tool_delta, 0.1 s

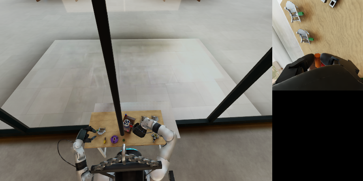R 44 893 400, 6 78 62, -31 61 -73, 12, tips -25 70 123, -24 89 121, -58 39 54. L -280 864 339, 85 46 25, -20 -15 97, 20, tips 13 66 125, 12 89 123, 46 35 50. Camera 1056, 1 75 66, 100 -1 0

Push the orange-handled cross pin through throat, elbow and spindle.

R497502501498500501488i500500500 L500500500500500500506t500501500i500500500
